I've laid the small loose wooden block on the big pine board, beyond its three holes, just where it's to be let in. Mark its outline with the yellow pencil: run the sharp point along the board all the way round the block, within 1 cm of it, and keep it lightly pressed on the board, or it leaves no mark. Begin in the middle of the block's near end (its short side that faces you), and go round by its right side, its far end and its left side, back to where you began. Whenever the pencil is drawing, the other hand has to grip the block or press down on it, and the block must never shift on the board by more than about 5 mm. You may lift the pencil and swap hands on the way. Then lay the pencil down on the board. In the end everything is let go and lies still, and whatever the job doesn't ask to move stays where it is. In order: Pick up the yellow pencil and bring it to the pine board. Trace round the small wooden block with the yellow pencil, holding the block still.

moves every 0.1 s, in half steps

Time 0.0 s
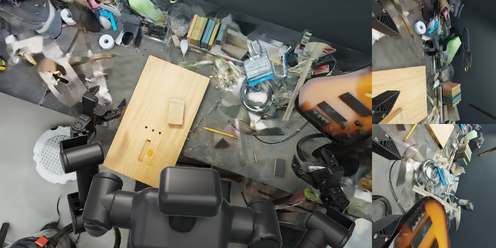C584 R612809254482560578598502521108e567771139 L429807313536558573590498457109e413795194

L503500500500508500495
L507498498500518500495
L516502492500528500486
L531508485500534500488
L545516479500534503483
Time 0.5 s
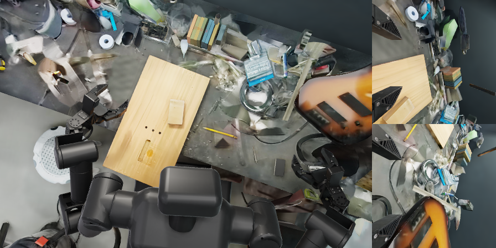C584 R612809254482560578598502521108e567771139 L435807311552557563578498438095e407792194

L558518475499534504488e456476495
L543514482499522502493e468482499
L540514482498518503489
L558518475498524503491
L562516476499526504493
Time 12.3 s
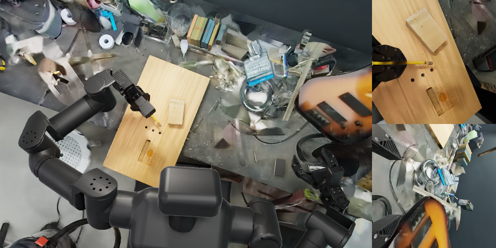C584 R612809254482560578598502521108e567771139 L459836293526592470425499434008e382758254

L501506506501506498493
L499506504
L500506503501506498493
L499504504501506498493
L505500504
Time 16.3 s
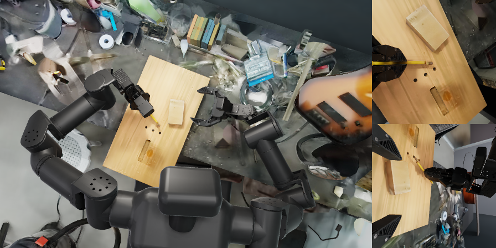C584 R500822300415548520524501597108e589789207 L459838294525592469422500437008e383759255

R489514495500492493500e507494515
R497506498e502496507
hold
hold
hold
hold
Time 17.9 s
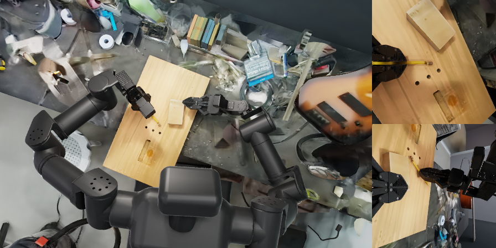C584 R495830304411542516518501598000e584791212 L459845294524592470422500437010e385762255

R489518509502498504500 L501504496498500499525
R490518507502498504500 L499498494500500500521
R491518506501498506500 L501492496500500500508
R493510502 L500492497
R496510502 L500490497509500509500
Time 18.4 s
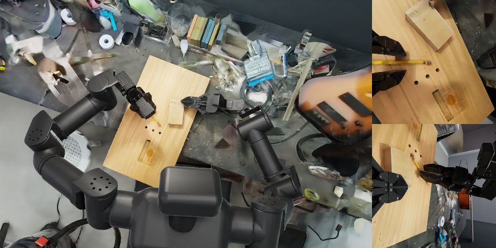C584 R494834305409539515517501599000e580792214 L458844294523593471422500437032e384761255

R496510502500500503500 L498486499517500515500
R494514501 L505482494518502513500
R498514499 L503486492516500512500
R498510499 L504490491515500511500
R500510497 L504492488510500510500
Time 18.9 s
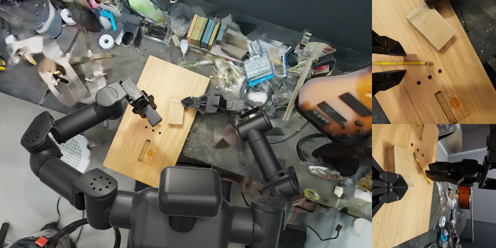C584 R494837306409538516517501599000e579793214 L459840294512598486422500437032e383760254

R500510497 L504494488509500509500
R501512496 L504494491509500509500
R501512496 L503498490504502505500
R500512497 L505498489505502504500
R501512496 L503496492510500507500
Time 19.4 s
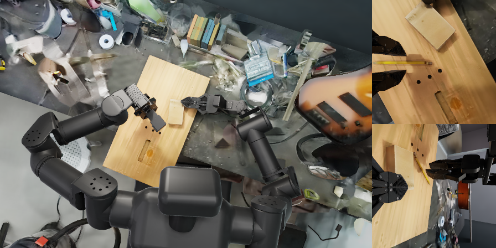C584 R493837306408537516517500599000e579793214 L459839294505600494422500437032e383760254

R501512496 L505494489510500510500
R501512496 L507496488510500510500
R501512496 L507496488511502508500
R501512496 L507496488513502509500
R501510496 L507496488515500513500
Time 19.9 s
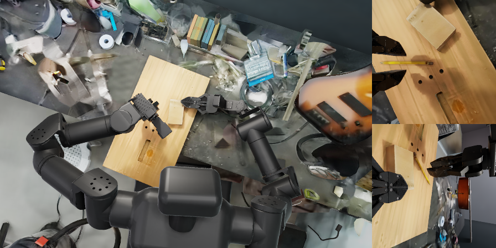C584 R493837306408537516517500599000e579793214 L459837293495600507422500437032e385763255

R501510496 L509496484517500515500
R501510496 L508500486510502507500
R501510496 L507502488507502508500
R501510496 L501500496513500512500e517502517
R501510496 L507502490506502505500e511498515
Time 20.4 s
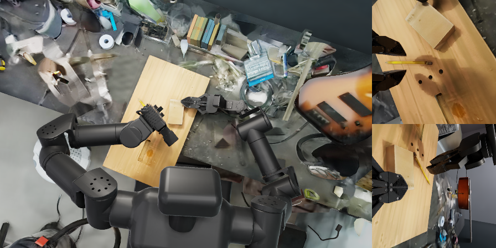C584 R493837306408537516517500599000e579793214 L460836292485597518422500437032e389766257

R501510496 L502500494
R501510496
R501510496
R501510496
R501510496
R501510496
R501510496
R501510496
R501510496
R501510496
R501510496
R501510496
R501510496 L498512506
R501510496 L496522509
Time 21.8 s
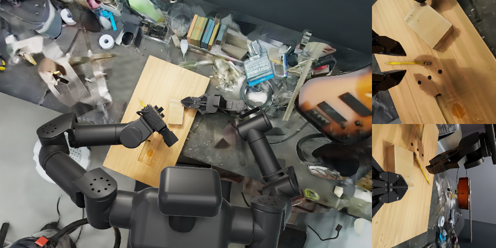C584 R493837306408537516517500599000e579793214 L461837293486597519422501438032e389765257

R501510496 L491528509
R501510496 L493528502500498503500
R501510496 L494526501
R501510496 L498520496e503494510
R501510496 L497516498e500490510
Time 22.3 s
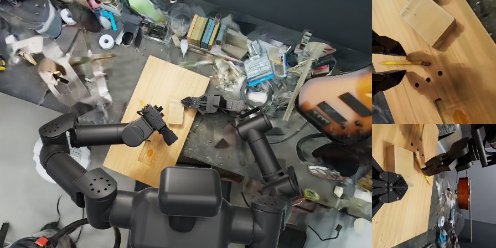C584 R493837306408537516517500599000e579793214 L460843293485597519422500437032e390766257

R501510496 L496512502
R501510496 L495512504
R501510496 L497510500
R501510496 L497510500
R501510496 L498514499
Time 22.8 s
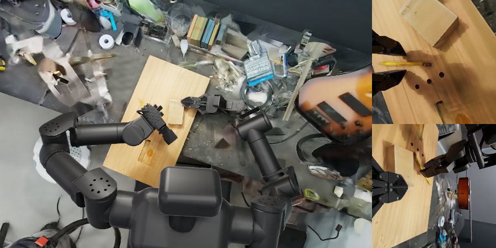C584 R493837306408537516517500599000e579793214 L459845295485597520422501437032e390765258

R501510496 L498512496497500500478
R501510496 L498510496497500500478e501492508
R501510496 L498506499500500500474e500490510
R501510496 L498502503502500501485
R501510496 L498502499500500500493
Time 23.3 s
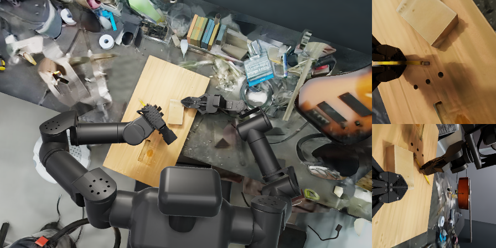C584 R493837306408537516517500599000e579793214 L459846294485597519422500437009e390764259

R501510496 L498502499500500500493
R501510496 L497502498499500502493
R501510496 L498502496
R501510496
R501510496
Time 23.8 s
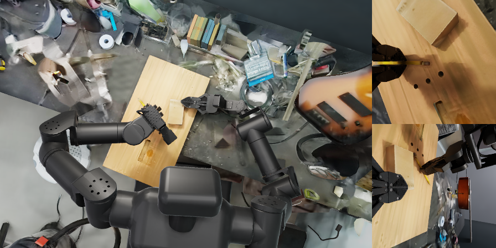C584 R493837306408537516517500599000e579793214 L459846294485597519422500437009e389764259

R501510496
R501510496
R501510496
R501510496
R501510496
R501510496
R501510496
R501510496 L501486498500494493493
R501510496 L504472495499490487493
R501510496 L506464492498484479493
R501510496 L509466491497480470493
R501510496 L507470490498478469493
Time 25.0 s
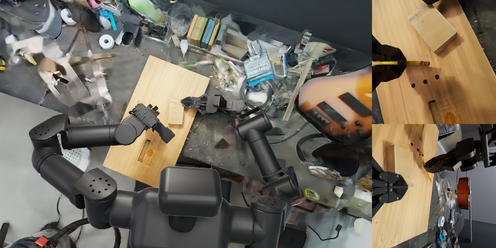C584 R493837306408537516517500599000e579793214 L461840292500599515432511428008e384761254

R501510496 L508470489498478469493
R501510496 L509472484498478469493
R501510496 L508472486497478470493
R501510496 L510472483497478470493
R501510496 L512472487500478470493
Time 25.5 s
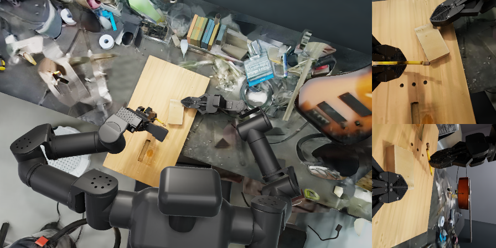C584 R493837306408537516517500599000e579793214 L464834288525596515453526415008e375754245

R501510496 L513474482497480470493
R501510496 L511474481497478470493
R501510496 L512472484498478472493
R501510496 L514474481497480470493
R501510496 L516474482498480469493
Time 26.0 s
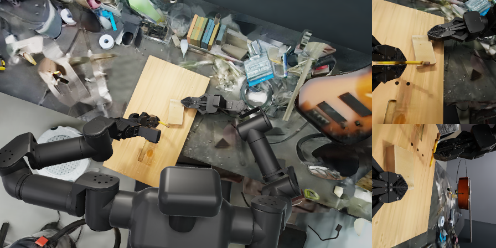C584 R493837306408537516517500599000e579793214 L468828284548586520480532408008e368743237

R501510496 L512478484498480472493
R501510496 L513480482497480473493
R501510496 L514482481496480472493
R501510496 L514486481497480470493
R501510496 L513488482497478470493
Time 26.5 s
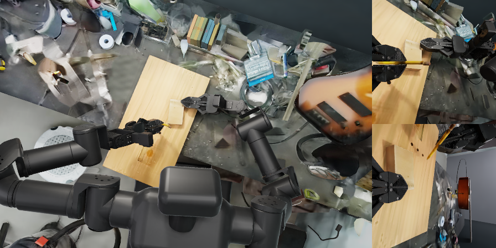C584 R493837306408537516517500599000e579793214 L473822280565570530508533406008e365733232

R501510496 L513492482494478471493
R501510496 L515492483494480471493
R501510496 L513494485494480471493
R501510496 L515496486494478471493
R501510496 L517500487494478471493
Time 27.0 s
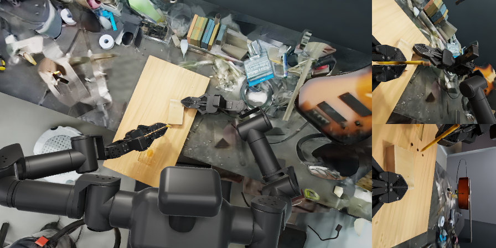C584 R493837306408537516517500599000e579793214 L478819277575551542534523409008e365734230

R501510496 L518500489495480469493
R501510496 L518500493495480469493
R501510496 L518502496494480471493
R501510496 L511504498497488483493
R501510496 L508504499498490486493
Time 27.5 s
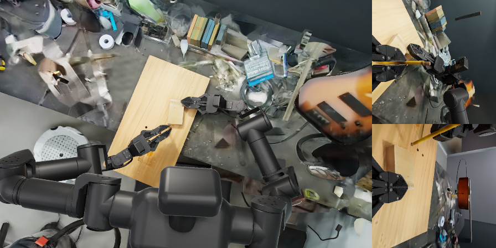C584 R493837306408537516517500599000e579793214 L481819277577535552552511415008e366745229

R501510496 L509500504497488483493
R501510496 L512504501497488483493
R501510496 L508502503499492487493
R501510496 L508502503499492487493
R501510496 L507502508498490486493e510536480
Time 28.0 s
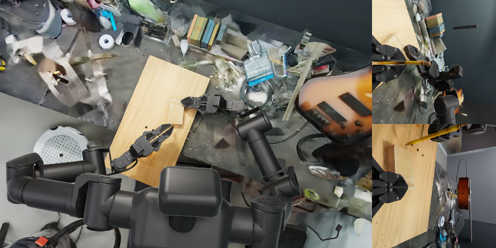C584 R493837306408537516517500599000e579793214 L484820278576526559561502421008e368753227

R501510496 L506502502498494489493e509528481
R501510496
R501510496
R501510496 L500496503
R501510496 L500496503
R501510496
R501510496
R501510496
R501510496
R501510496
R501510496
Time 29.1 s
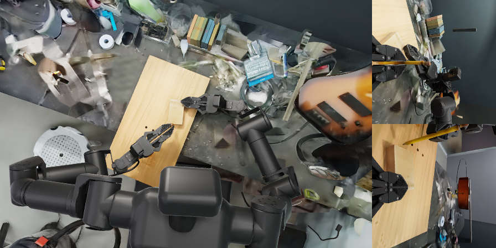C584 R493837306408537516517500599000e579793214 L484820278576524560562500422008e370757225

R501510496
R501510496
R501510496
R501510496 L509510494509498511493
R501510496 L515520489519498521493
R501510496 L522522487520500524493
R501510496 L523526489518500526493
R501510496 L517520490515500516493
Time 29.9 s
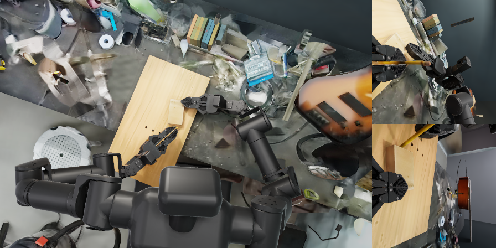C584 R493837306408537516517500599000e579793214 L487825276571528565561522424008e371761224

R501510496 L509516491511500508493
R501510496 L506514495505500506493
R501510496 L512508494
R501510496 L514506495
R501510496 L511506495
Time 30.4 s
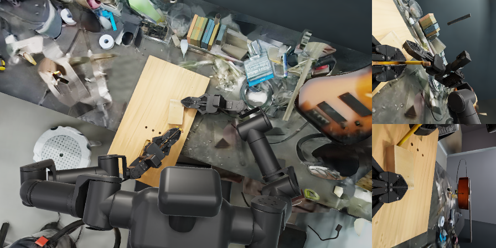C584 R493837306408537516517500599000e579793214 L491826275570526566560529425008e374765223

R501510496 L511506495
R501510496 L512506497
R501510496 L514506495
R501510496 L514506495
R501510496 L514506495
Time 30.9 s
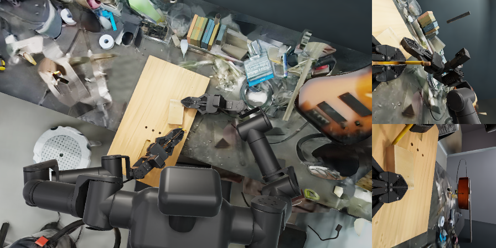C584 R493837306408537516517500599000e579793214 L494826275570526567560529425008e375767223

R501510496 L511506495
R501510496 L511506495
R501510496 L512506497
R501510496 L514506495
R501510496 L514506495
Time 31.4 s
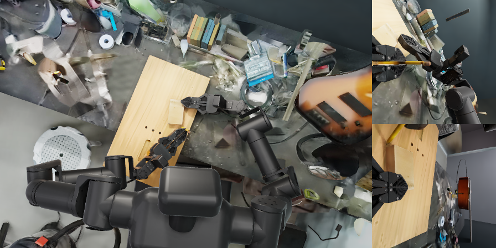C584 R493837306408537516517500599000e579793214 L497826275570526567560529425008e377770223

R501510496 L508506493505502496493
R501510496 L503506490513506489493
R501510496 L499512492520506493493
R501510496 L499516492524506498493
R501510496 L498512499518506499493
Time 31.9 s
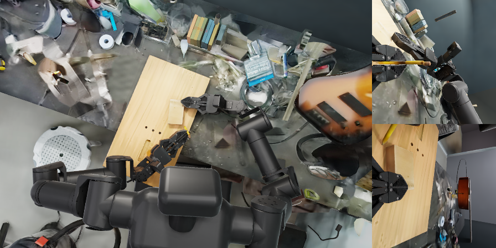C584 R493837306408537516517500599000e579793214 L498827273575512566558537427008e379774222

R501510496 L495510506514504498493e510514493
R501510496 L497508515507502500493e509510494
R501510496 L499508519
R501510496 L499506522
R501510496 L499508522
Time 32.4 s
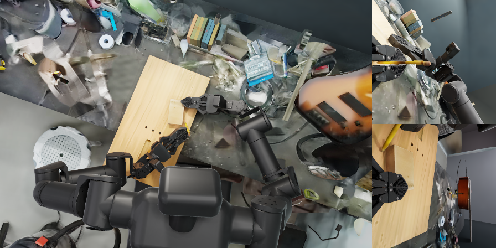C584 R493837306408537516517500599000e579793214 L499827276576508565557539428008e381775222

R501510496 L498508523
R501510496 L498508523
R501510496 L498508523
R501510496 L498508523
R501510496 L498508523
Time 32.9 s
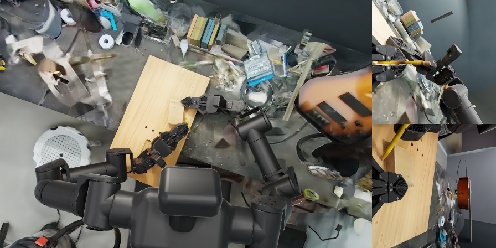C584 R493837306408537516517500599000e579793214 L499827281576507565557539428008e382776223

R501510496 L498508523
R501510496 L498508523
R501510496 L498508523
R501510496 L498508523
R501510496 L498508523
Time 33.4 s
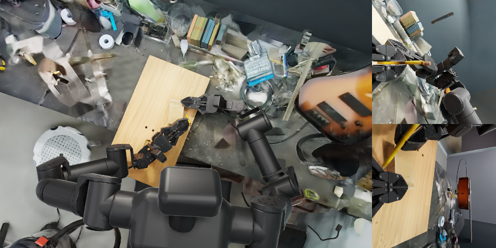C584 R493837306408537516517500599000e579793214 L500827285576507565557539428008e382777225

R501510496 L498498523493498500493
R501510496 L498486523482496497493
R501510496 L496480522474496496493
R501510496 L497476520471496492493
R501510496 L499480519476498492493
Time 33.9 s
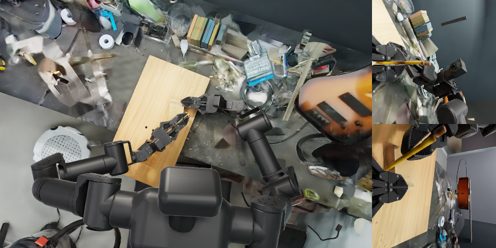C584 R493837306408537516517500599000e579793214 L499824290575517564561521424008e380774226

R501510496 L499490514482498494493
R501510496 L497492515485498497493e494494498
R501510496 L499494512485500497493
R501510496 L497496508491500499493
R501510496
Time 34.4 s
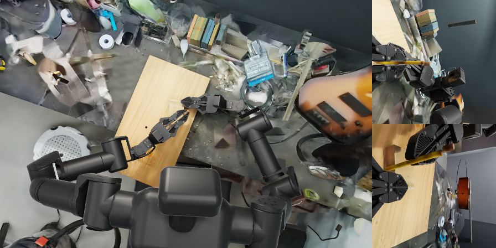C584 R493837306408537516517500599000e579793214 L499823293575522563562510422008e379772227

R501510496
R501510496
R501510496
R501510496
R501510496
R501510496
R501510496
R501510496
R501510496
R501510496
R501510496
R498502499
R496492499498498499500
R500484500
R506478499
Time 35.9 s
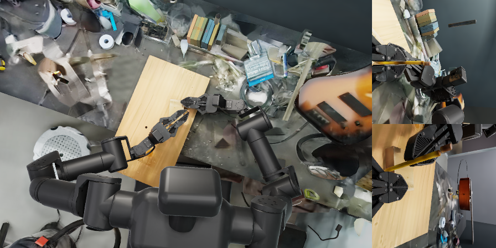C584 R493836305409538514516501599000e579793214 L499823293575523562562510422008e379772227

R516480499502502501500
R521486498
R522496494500504503500
R522496494
R521496491500506503500
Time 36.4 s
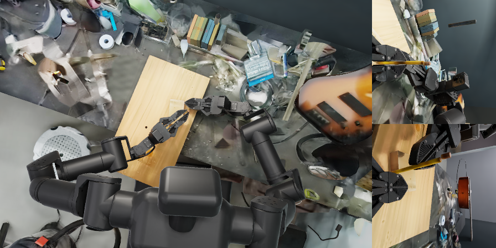C584 R498835304409537517518501598000e583792211 L499823293575523562562510422008e379772227

R521494491502506504500
R521496488502506504500
R520498490502506501500
R517496487502506501500
R518496486500506503500
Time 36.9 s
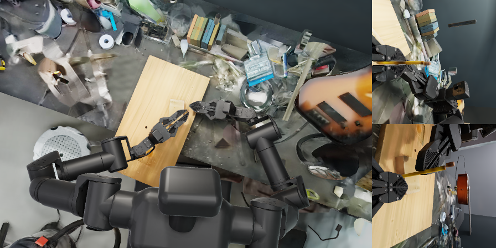C584 R503835300409535521523501597000e585792205 L499823293575523562562510422008e379772227

R516496482502506504500
R513496482502506504500
R505496479502508504500
R503494480502510504500
R498494476502508504500
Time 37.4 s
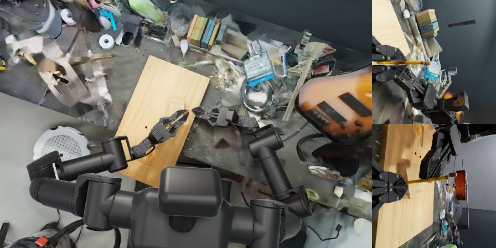C584 R505835295410533528529501596000e587791196 L499823293575523562562510422008e379772227

R499494477502508504500
R495494479502508504500
R494496478500508503500
R490494480500508503500
R489496482503508502500
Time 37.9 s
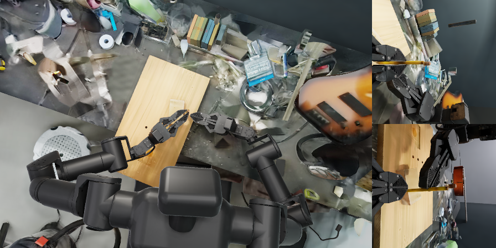C584 R503835290411531534536501593000e587791189 L499823293575523562562510422008e379772227

R483496485503508502500
R479494487500506503500
R477490491500504503500
R477492491502504504500
R474492491502504504500
